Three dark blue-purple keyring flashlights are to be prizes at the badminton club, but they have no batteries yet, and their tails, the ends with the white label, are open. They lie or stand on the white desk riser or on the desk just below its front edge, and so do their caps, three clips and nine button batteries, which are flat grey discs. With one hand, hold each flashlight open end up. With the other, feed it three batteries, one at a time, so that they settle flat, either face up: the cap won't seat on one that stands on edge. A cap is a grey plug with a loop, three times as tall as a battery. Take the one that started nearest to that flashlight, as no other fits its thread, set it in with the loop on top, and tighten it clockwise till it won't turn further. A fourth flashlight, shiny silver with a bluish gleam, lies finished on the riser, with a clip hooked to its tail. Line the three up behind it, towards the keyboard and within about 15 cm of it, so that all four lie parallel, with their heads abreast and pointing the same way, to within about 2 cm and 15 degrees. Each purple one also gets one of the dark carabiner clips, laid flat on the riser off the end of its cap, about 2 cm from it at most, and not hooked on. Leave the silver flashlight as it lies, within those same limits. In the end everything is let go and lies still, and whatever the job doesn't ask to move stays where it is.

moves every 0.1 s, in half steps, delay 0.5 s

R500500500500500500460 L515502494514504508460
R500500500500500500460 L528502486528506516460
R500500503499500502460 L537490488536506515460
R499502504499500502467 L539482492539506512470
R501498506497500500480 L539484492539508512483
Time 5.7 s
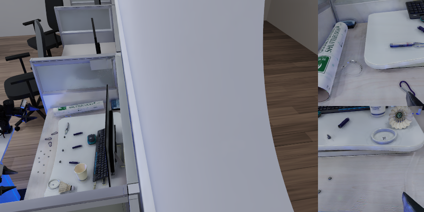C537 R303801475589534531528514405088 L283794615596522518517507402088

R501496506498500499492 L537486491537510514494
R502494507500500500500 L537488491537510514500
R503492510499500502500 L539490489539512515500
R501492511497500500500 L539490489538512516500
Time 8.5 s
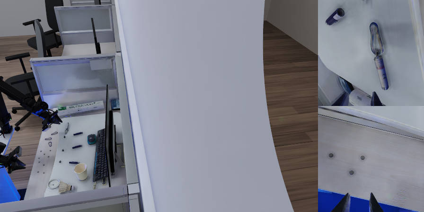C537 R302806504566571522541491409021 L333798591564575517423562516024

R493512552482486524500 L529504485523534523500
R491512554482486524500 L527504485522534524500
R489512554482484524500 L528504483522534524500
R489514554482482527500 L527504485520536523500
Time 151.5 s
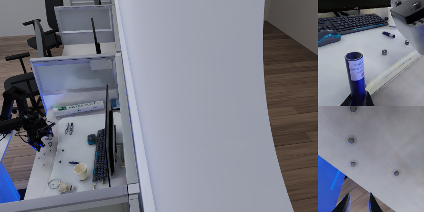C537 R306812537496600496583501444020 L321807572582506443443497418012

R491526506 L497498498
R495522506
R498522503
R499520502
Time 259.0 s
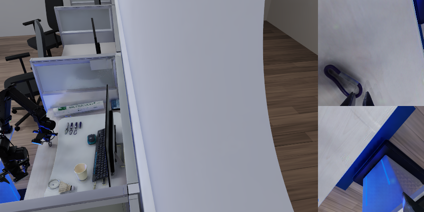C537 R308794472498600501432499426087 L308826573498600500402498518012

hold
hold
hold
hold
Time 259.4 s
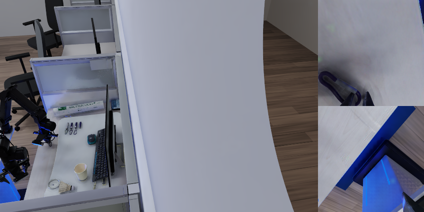C537 R308794472498600501432499426087 L308828573498600500402498518012

hold
hold
hold
L503500500
L503500500500500500489
L503500500500500500489
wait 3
L500488500
L500476500
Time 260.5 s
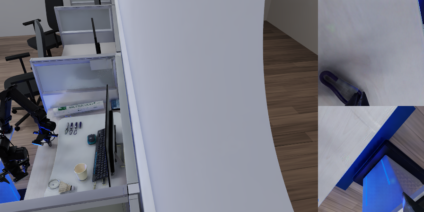C537 R308794472498600501432499426087 L308828573498600500402498518004

L503448502500500497497
L506426505500500493497
L525408514500500490497
L540406520500498490497
L551436529502498491497
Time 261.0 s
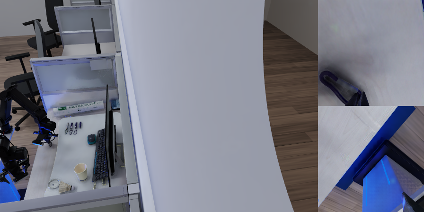C537 R308794472498600501432499426087 L309827573498600500402498518004

L557466531503500492497
L557488528504500495497
L559490528502500494497
L564488529500500493497
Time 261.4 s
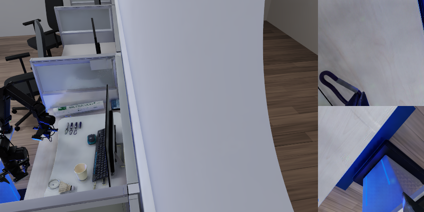C537 R308794472498600501432499426087 L315812574505600498402506517004

L562490527500502493497
L561490526501502496497
L562490525499500494497
L560490523499500494497
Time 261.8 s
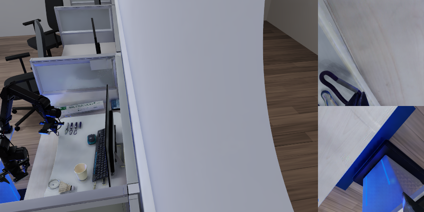C537 R308794472498600501432499426087 L328808579511599498402511516004

L560490523499500494497
L555492520499502494497
L545494517498502496497
L523494510
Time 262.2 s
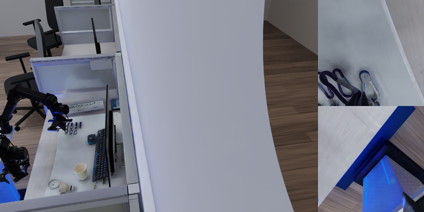C537 R308794472498600501432499426087 L342807584517599498403517516004

L515502507500500500497
L516508505
L516512505500500497497
L505514504
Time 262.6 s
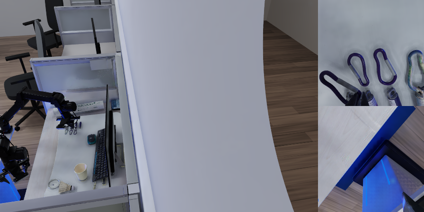C537 R308794472498600501432499426087 L355806589522597498404522515004

L503510502
L503502500
L502492497
L501492498
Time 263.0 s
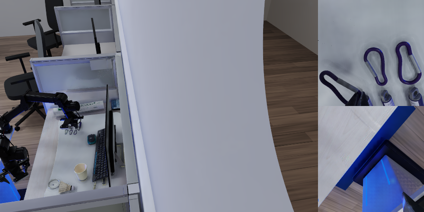C537 R308794472498600501432499426087 L358809590523597498404523516004

L500494497
L500494497
L500494497
L500494497
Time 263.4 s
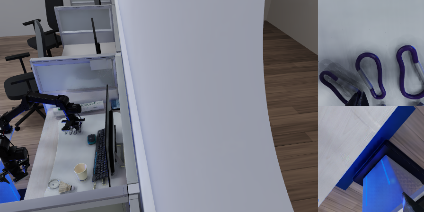C537 R308794472498600501432499426087 L359814590522598498404522515004

L498494499
L497494498
L497494498
L497494498
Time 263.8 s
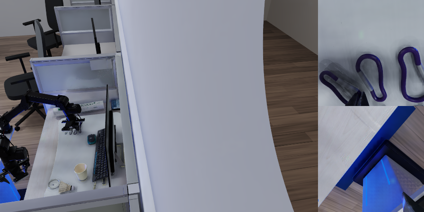C537 R308794472498600501432499426087 L359814590523597498404523515004

L498494499
L498496499
L497496498
L498496499
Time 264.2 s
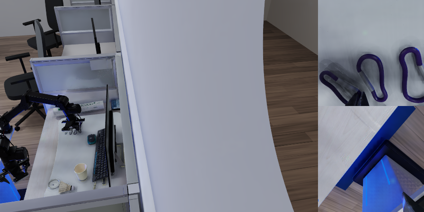C537 R308794472498600501432499426087 L359814590524597498404524515004

L498496499
hold
hold
hold
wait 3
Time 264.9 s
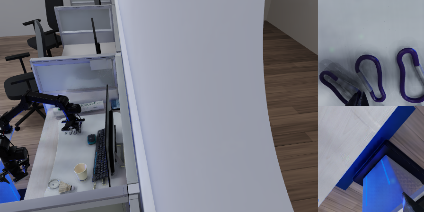C537 R308794472498600501432499426087 L358814590523597497404523515004

L502500501500500500514
L500500500500500500507
hold
hold
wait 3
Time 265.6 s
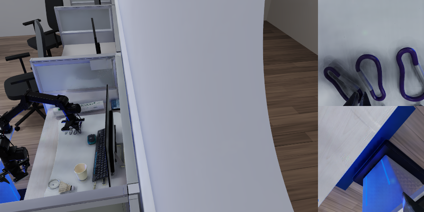C537 R308794472498600501432499426087 L358813590523597497404524516012

L499486502
L497470500
L478454506499494504500
L457450513498488509500
L437464520497486510540
L428478525497484510540
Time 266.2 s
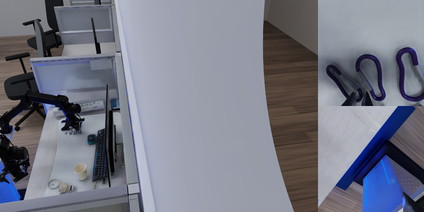C537 R308794472498600501432499426087 L358813590523597497404523516010

L429488526497484508540
L459494517498488503540
L462492516498488503532
L445496519498486506515
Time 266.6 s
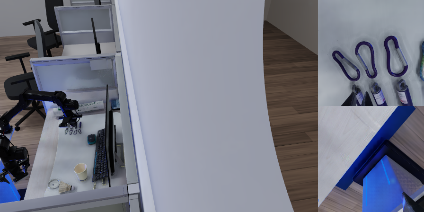C537 R308794472498600501432499426087 L351804591520598498403520511024

L431492525498486509500
L458492518498490503500
L457494517498488503500
L443496519498486506500
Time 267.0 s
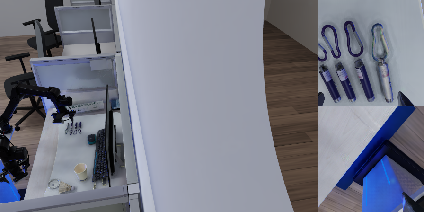C537 R308794472498600501432499426087 L340801595516599498401516504084

L430492522498484509500
L454494518499490504500
L452496516500490507500
L440496519498488509500
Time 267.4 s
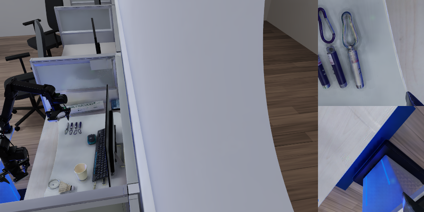C537 R308794472498600501432499426087 L329800599513599498401512496087

L428494525500484510500
L451496518500488507500
L452498516500490507500
L441498521501488508500
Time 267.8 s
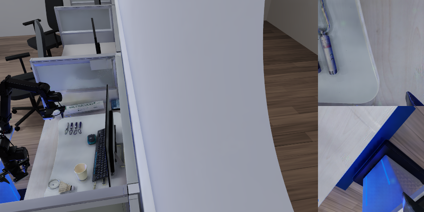C537 R308794472498600501432499426087 L319798603510600499401509489087

L436494521500486510500
L455496516500490507500
L462500514500492507500
L466500512500492507500
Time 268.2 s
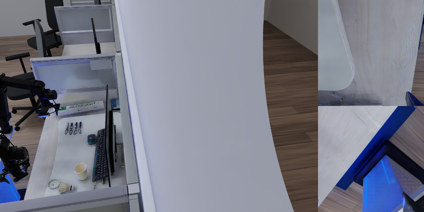C537 R308794472498600501432499426087 L308796606506600499402506482087

L467500510500492507500
L471502508501494506500
L478502506501496506500
L482502507501496506500
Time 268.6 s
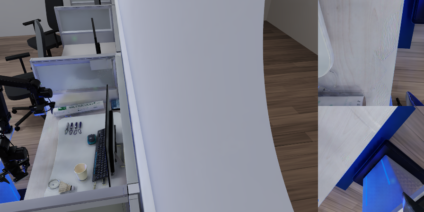C537 R308794472498600501432499426087 L299794610503600499403503476087

L482502507501496506500
L481502508501496506500
L481502508501496506500
L484502508501496506500
